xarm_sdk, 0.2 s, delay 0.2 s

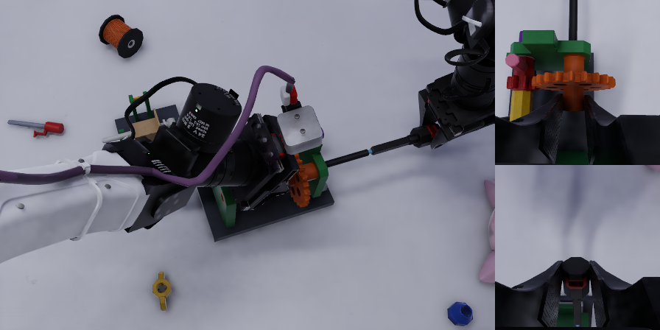R 390 -304 89, 9 -25 -96, -95 -32 -1, 28. L 311 -71 93, 27 -82 -51, -95 -32 0, 22. Camera 3 12 706, 47 -5 -88, -1 -100 5
right.set_servo_cartesian([390.4, -304.1, 89.4, -179.3, -15.2, -71.8])
right.set_gripper_position(267)
left.set_servo_cartesian([310.7, -71.0, 92.9, 179.8, -59.5, -71.2])
left.set_gripper_position(210)

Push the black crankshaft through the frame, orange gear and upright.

right.set_servo_cartesian([386.9, -301.5, 86.7, -179.7, -15.1, -71.3])
right.set_gripper_position(0)
left.set_servo_cartesian([310.4, -70.8, 93.0, 179.8, -59.4, -71.3])
left.set_gripper_position(0)
